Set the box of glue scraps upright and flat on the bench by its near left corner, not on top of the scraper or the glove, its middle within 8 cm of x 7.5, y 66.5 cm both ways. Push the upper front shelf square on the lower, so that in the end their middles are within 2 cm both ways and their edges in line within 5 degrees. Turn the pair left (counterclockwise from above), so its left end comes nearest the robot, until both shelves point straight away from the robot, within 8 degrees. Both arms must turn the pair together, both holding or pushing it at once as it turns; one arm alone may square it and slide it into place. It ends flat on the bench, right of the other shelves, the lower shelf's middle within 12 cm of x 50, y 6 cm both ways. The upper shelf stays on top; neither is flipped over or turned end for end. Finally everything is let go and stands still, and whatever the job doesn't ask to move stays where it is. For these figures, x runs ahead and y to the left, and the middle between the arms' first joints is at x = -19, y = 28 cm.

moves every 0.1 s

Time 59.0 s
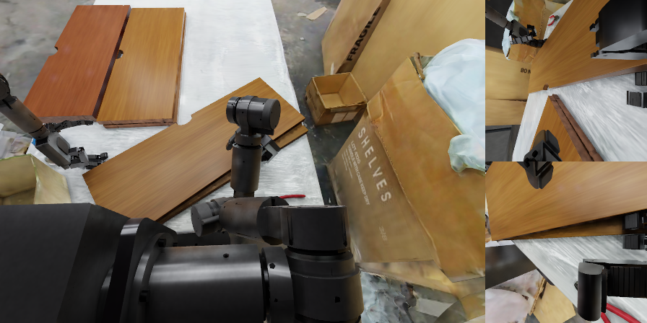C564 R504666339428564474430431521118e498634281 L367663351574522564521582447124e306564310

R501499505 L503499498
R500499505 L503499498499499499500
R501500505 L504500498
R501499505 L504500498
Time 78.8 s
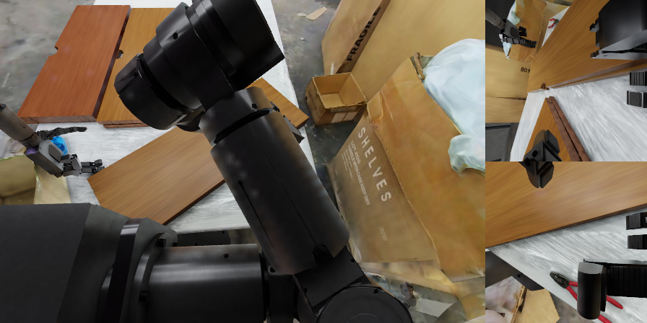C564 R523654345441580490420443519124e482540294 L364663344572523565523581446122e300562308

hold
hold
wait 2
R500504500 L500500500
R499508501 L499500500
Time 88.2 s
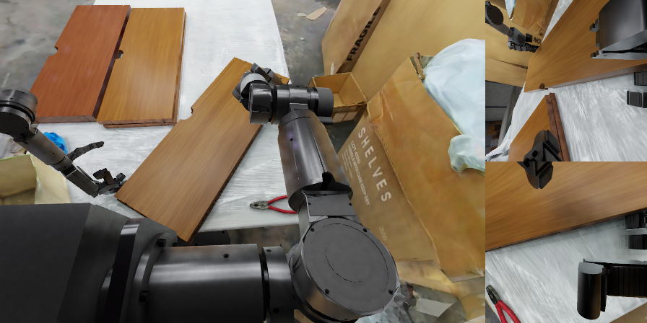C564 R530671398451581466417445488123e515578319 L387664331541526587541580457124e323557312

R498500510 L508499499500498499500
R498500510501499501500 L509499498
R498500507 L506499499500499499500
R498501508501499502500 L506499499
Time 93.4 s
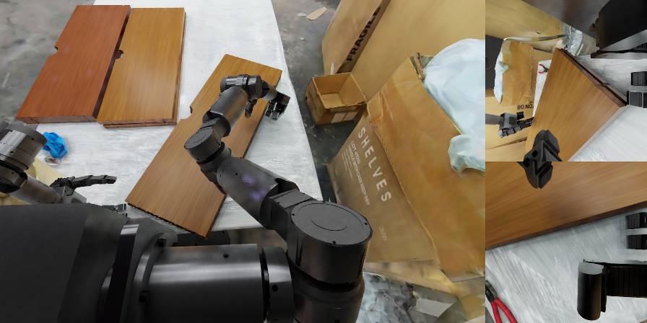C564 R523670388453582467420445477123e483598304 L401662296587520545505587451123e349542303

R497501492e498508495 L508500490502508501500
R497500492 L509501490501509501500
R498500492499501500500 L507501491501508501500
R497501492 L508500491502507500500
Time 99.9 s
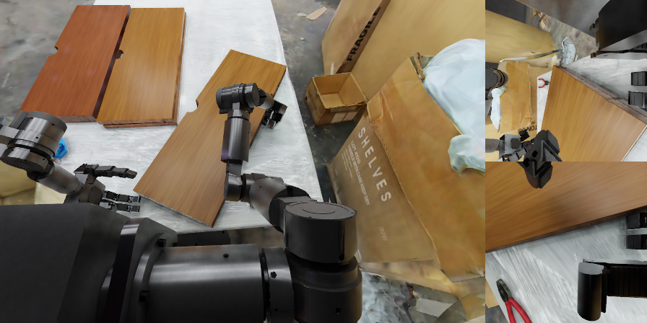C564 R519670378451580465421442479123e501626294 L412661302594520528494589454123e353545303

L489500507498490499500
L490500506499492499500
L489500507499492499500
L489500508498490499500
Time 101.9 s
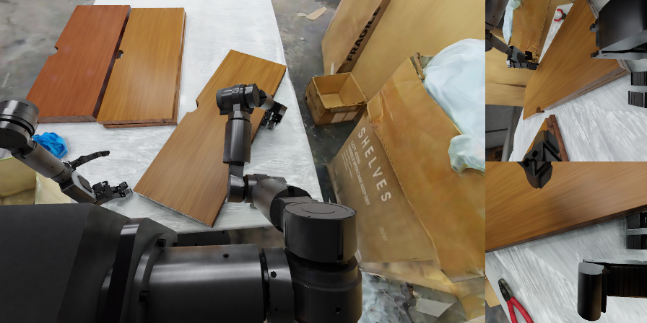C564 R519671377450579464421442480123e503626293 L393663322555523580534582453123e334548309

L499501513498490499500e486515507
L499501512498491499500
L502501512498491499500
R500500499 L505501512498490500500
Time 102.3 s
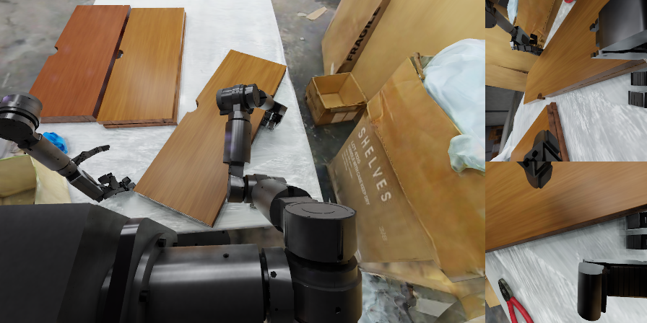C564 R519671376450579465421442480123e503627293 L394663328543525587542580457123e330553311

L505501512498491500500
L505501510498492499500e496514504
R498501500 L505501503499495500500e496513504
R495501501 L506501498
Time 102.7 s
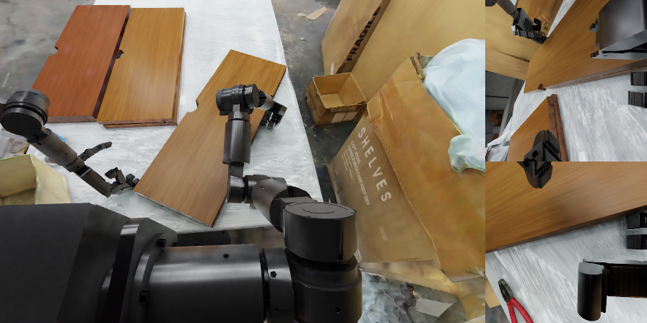C564 R518671376450579465421442480123e503627293 L395663331534526590546579460123e331557312

R495500502 L505501498
R496500503 L504500498
R496500503 L504500498
R496499504 L505500499
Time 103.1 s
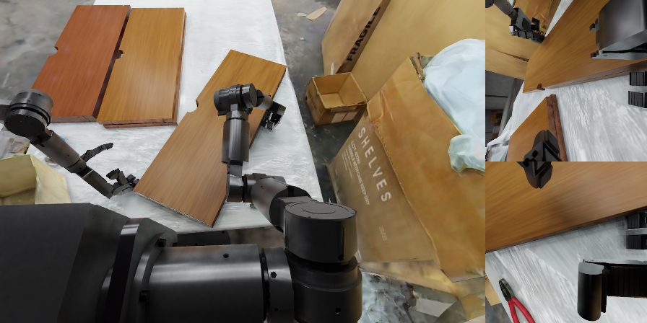C564 R518671377452580463420443480123e502626294 L396664330533527590545580460123e332557312

R496499505 L505499499
R496499505 L505499499
R495499507 L505499499500500499500
R495499509502499501500 L506498499500499499500
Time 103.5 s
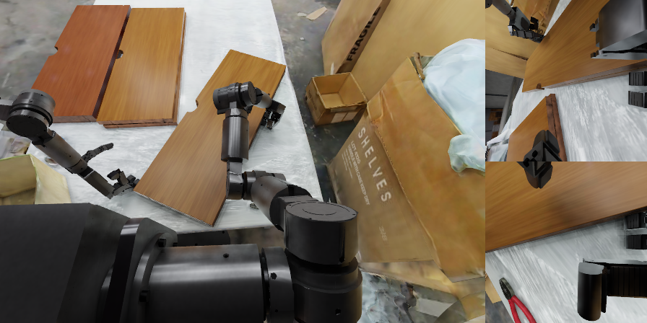C564 R518671378453580462420444480123e502625295 L396664330531527591545580460122e333557312

R496499510 L506498500
R496499510501499502500 L506499500500499499500e499505501
R496499509 L506499499e499505501
R497499509501499501500 L506499499500499498500
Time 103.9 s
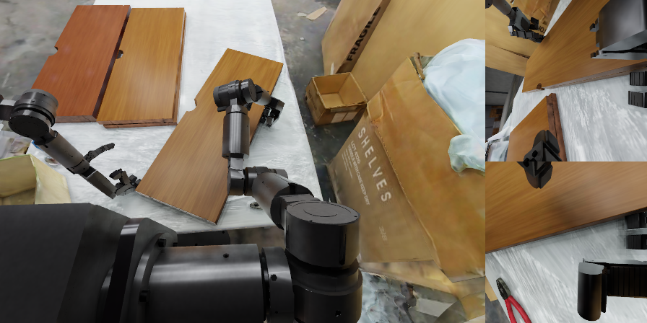C564 R517671381454580461421443478123e503623297 L397664330529527592546580462123e334558312

R497499510 L506499500
R497499510501499501500 L506499500500499499500
R496499509501498502500 L506499499
R496499509 L506499499500499499500
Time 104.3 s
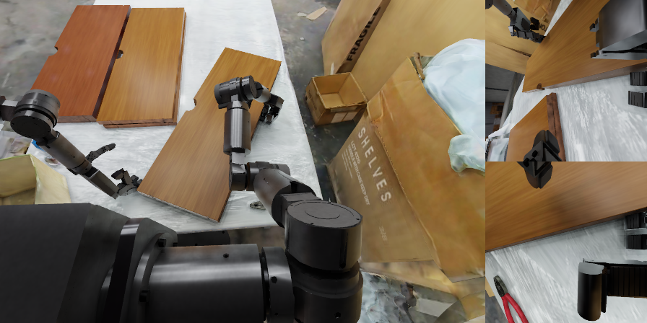C564 R517671384455580459421444476123e504620299 L399664330527528592547580463123e335558312

R496499510502499502500 L506499499
R497499510 L507499499500499499500
R497499510501499501500 L507499499
R496499509 L507499499500499499500
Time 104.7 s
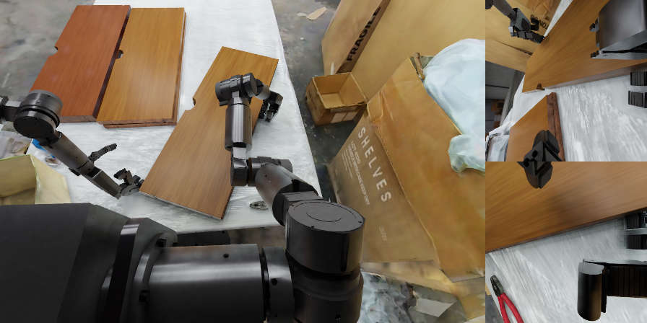C564 R517671387456580458422443474123e505618302 L400664330524528593548580464123e337558312

R496499509501499502500 L507499499500498499500
R496499510502498502500 L507499499
R496499510502498501500 L508499499501499499500
R496499509e496491505 L507499499
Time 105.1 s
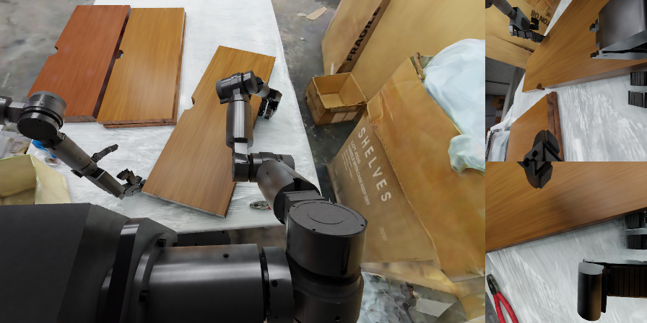C564 R517671390458580457423444471123e506616304 L402664329521527594549580466123e339558311

R497499509501499502500e496490506 L507499498500499499500
R496499509501498502500 L507499498
R496499510 L508499499500499499500
R496499510501499501500 L508499499500498499500
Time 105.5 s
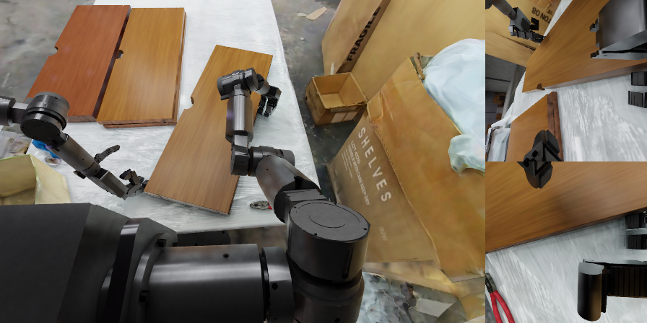C564 R516671394459580456424443469123e506612306 L404664329518528594550580467124e341558311

R496498509501498501500 L508499498
R496499509 L508499499500499499500
R496499509501499502500 L508499499500498498500
R497499509501498502500 L507499498
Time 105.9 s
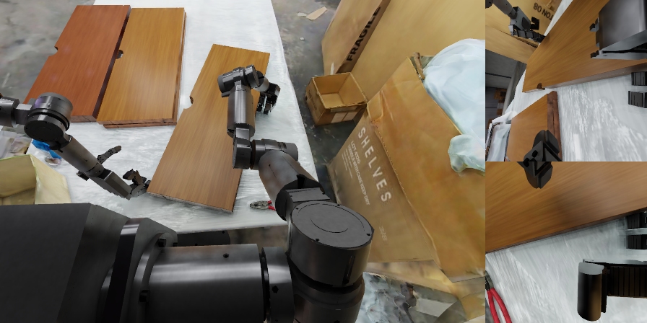C564 R516671397460580455425443466123e507608309 L405664328515528595552580469124e343559310

R497499507 L506498499
R496499506 L506499499500499499500
R496499506501499501500e496492504 L506499499
R496499506 L506499499
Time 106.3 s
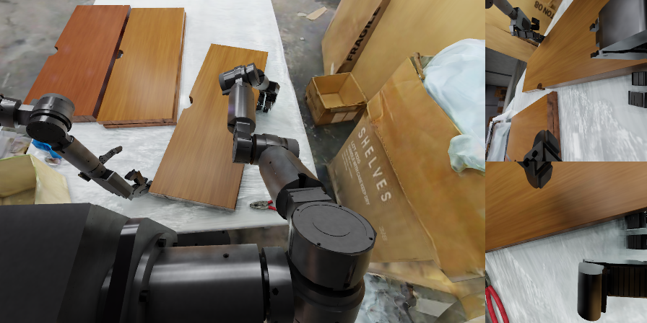C564 R516671398462580454426443464123e507605311 L407664328513528595552580470124e344559310

R496499506 L506499500500500499500
R496499506501500502500 L506499500
R496499506 L505499499500499499500
R497499506501499501500 L505499499
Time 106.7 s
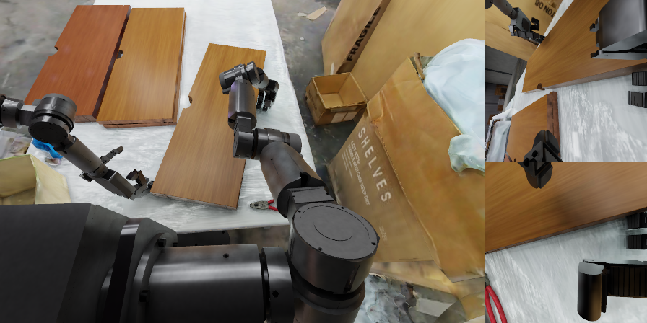C564 R516671400462580453426443463123e507602312 L408664328512528595553580470124e345559310

R497499505 L505499500e500505501
R497499505 L505499500500500499500e500505501
R496499505502500501500 L505499499
R497499504e497501499 L505499499
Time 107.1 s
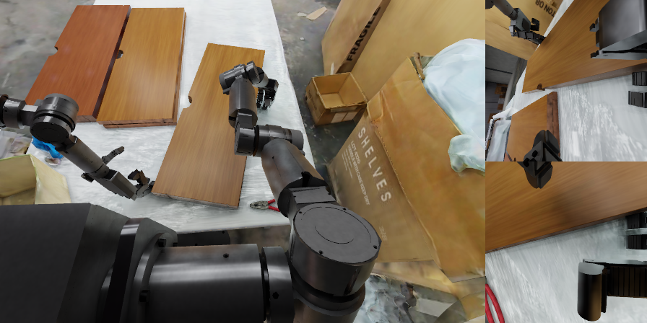C564 R516671401463580453427444462123e508600313 L409664328511528595553579471124e345560310

R497500503 L505499500500500499500
R496499504502500501500 L504499500
R496499505 L504499499501499499500
R496500504502500501500 L505499499
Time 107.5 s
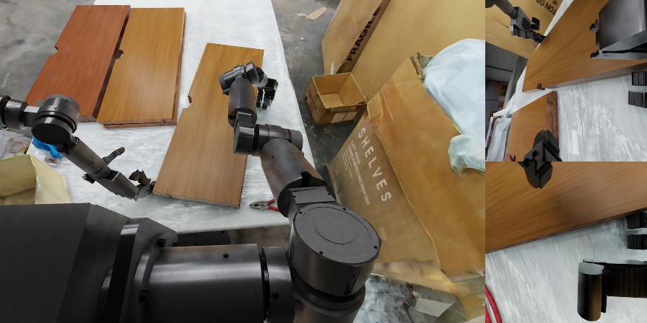C564 R515672402464581454427445460123e508599313 L409664327509528596554579472124e346560310

R496500504 L505499500
R496501504502499501500 L505499500
R497500504 L505499500500500499500
R496500503502500501500 L505499500
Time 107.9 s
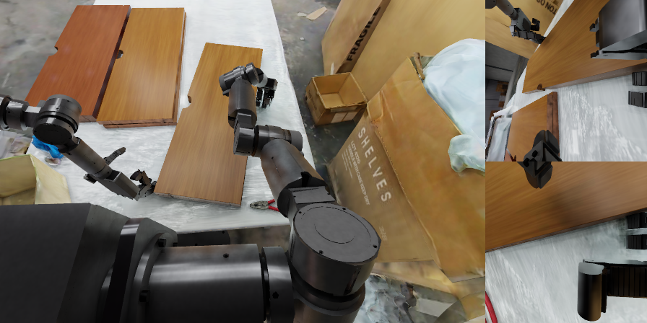C564 R515672403465582455427446458123e508600313 L410664327509528596554579472124e347560310

R496499503 L504499500
R496500502 L503500500
R497499502 L503499500
R497499502 L503499500
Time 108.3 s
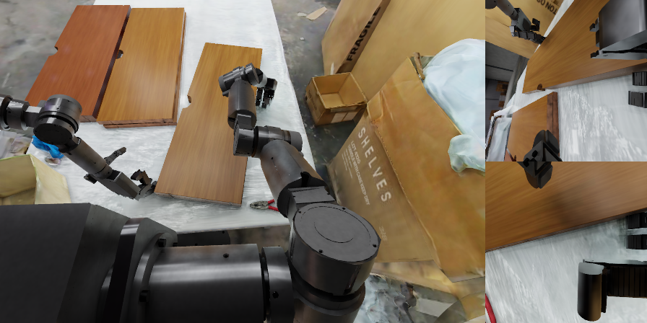C564 R515672403466582455427446458123e508600313 L410664327509528596554579472124e347560310

R496499502 L503499500
R496499502 L503499500
R497499502 L503499500
R497500502 L503499500
R497500502 L503499500
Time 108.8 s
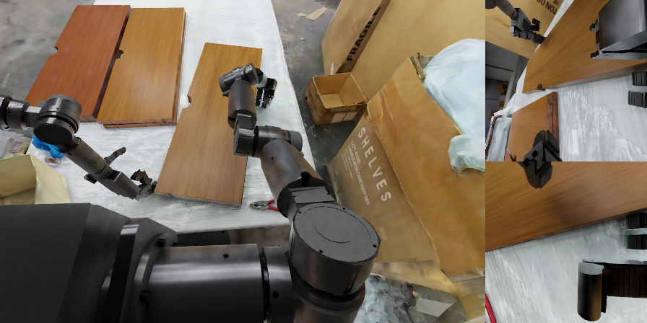C564 R515672404466582455427446458123e508600313 L410664327509528596554579472124e347560310

R496499502 L503499500
R496499502 L503499500
R496500505503500501500 L506499499500499499500
R495501507505498500500 L508499499500498499500
R494502508505498500500 L509499499500498499500
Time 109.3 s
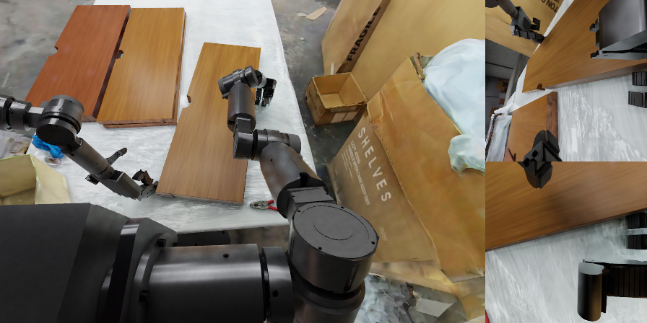C564 R515672405468584457427449454123e507603312 L412664327506528596555579474124e349560309

R494502508505498501500 L509499499500498499500
R495502508505498501500 L509499499500498499500
R495502507505498500500 L509499500
R494502508505498500500 L509499500500499499500e503507500
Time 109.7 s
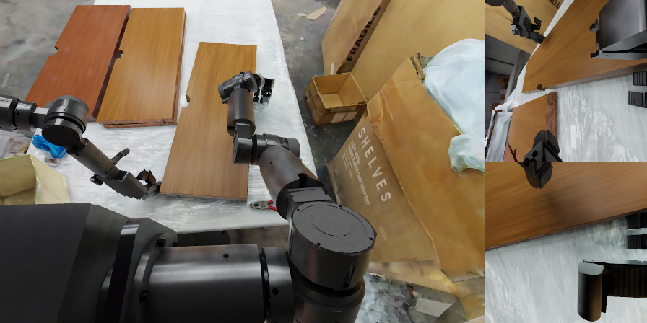C564 R514673408471588462429453448124e507606310 L414663327502528596556579476125e351561308

R495502508504498500500 L509500499500498499500e503507500
R495501508505498501500 L509500499500498499500
R495502507505497500500 L509499500
R495502508504498500500 L508499500500498499500
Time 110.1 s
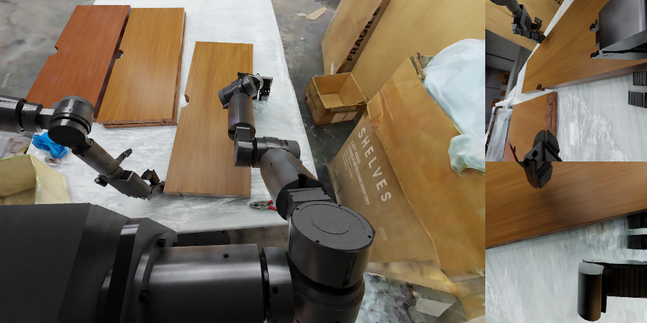C564 R513674411474590466430458442124e508608309 L417664327498528596557579478124e353563308

R495502508504498501500 L508499500
R495501508505497500500 L509499500501499499500
R494502507505498501500 L509499500500498499500
R500500500500500500500 L500500500500500500500
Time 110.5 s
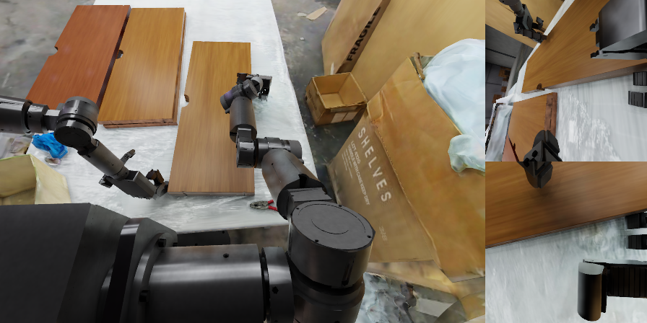C564 R513675413476592468432461439123e509608309 L420664326496528596558579479124e356564307

R500500500500500500500 L500500500500500500500
R494498500503499502500 L503499500
R500498497
R498502497 L500500500
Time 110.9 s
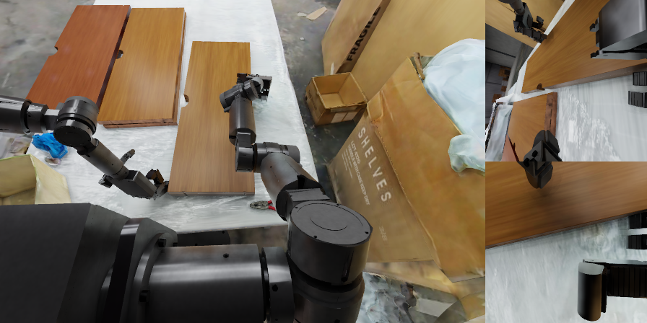C564 R513675412475592469432461438124e508611308 L419663326495529596558579479124e356564307

R499500500 L499500500
R500500501
R501500500
hold
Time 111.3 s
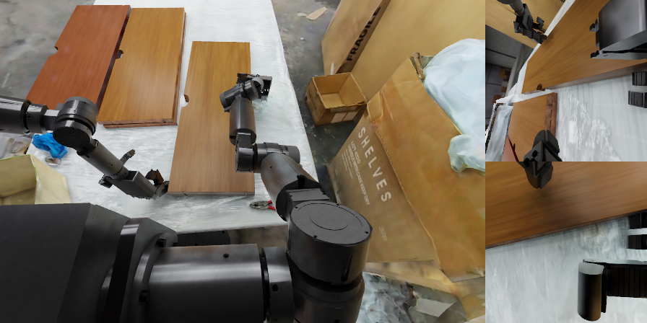C564 R513675412475592469433460438124e508611307 L419663326496528596558579479124e355564307

hold
hold
hold
R506495500 L494495500
R511491500 L488491500
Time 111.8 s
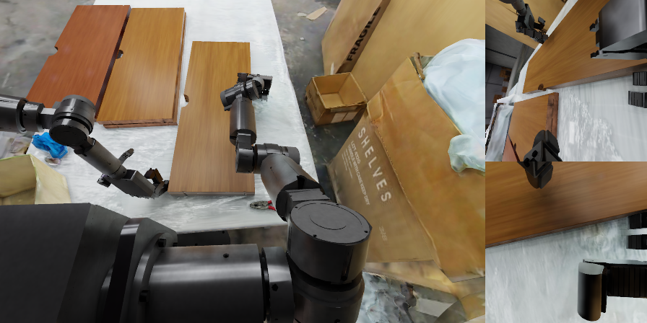C564 R514673412474592470433460437124e508611307 L418662327496528596559578479124e354561308

R512472500 L486471502
R514453500 L486453501
R507471500 L492470501
R501493500e507501500 L498492502
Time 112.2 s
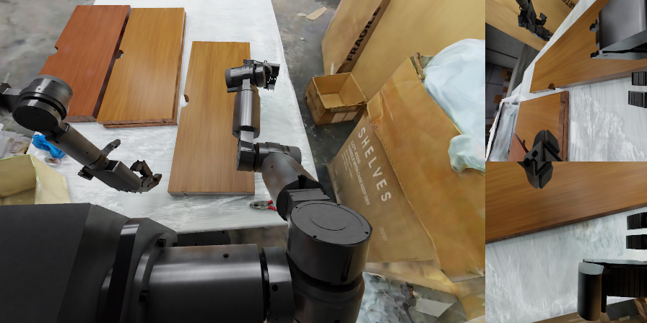C564 R518660413474592471433460437124e509611308 L415649327497528596560578480124e348552308

Re506501500
hold
hold
hold
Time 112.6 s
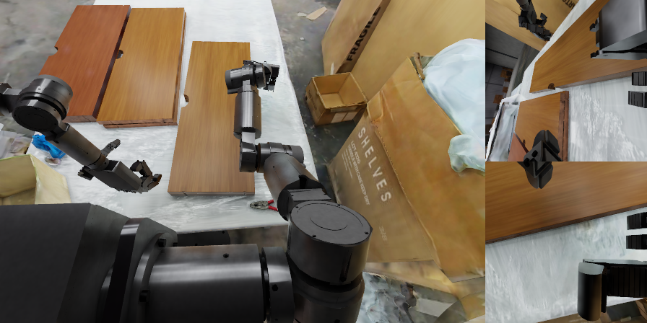C564 R518661413474592470433460437124e511611308 L415649327496528596559578480124e348552308

hold
hold
hold
hold
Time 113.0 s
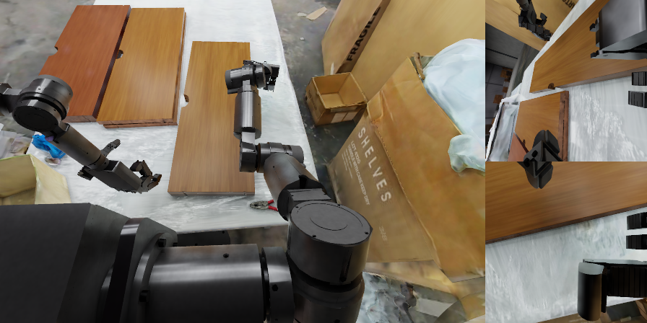C564 R518661413474592470433460437124e511611308 L415649327496528596559578480124e348552308

hold
hold
hold
hold
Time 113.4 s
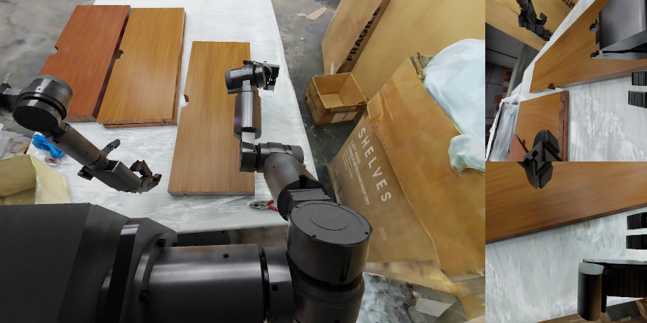C564 R518661413474592470433460437124e511611308 L415649327496528596559578480124e348552308

hold
hold
hold
hold
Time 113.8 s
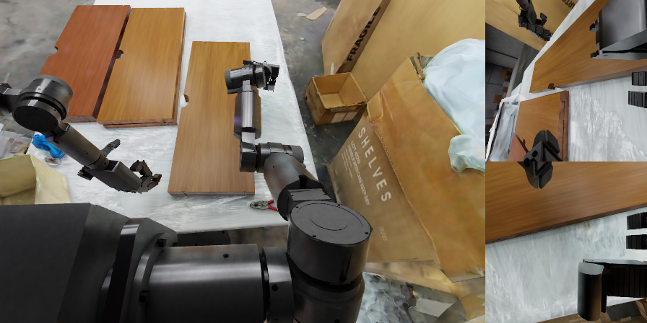C564 R518661413474592470433460437124e511611308 L415649327496528596559578480124e348552308

done
